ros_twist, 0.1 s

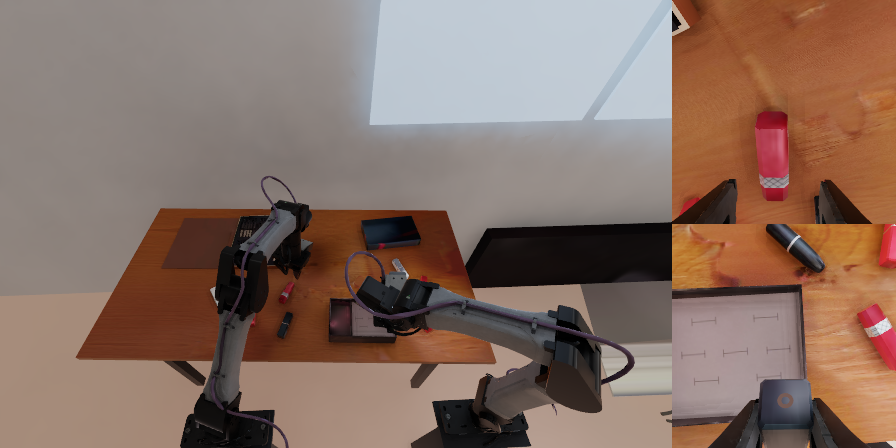R 223 -107 153, 47 -11 -88, -11 -99 6, 20. L 400 171 75, -16 8 -98, -42 -91 0, 36. Camera -116 54 884, 66 -3 -75, -5 -100 0

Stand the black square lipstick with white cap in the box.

right_twist: {linear: {x: -0.053, y: 0.132, z: 0.005}, angular: {x: -0.05, y: -0.41, z: 0.10}}
right_gripper: {position: 0.000}
left_twist: {linear: {x: -0.001, y: -0.001, z: -0.005}, angular: {x: 0.04, y: 0.00, z: 0.00}}
left_gripper: {position: 0.036}
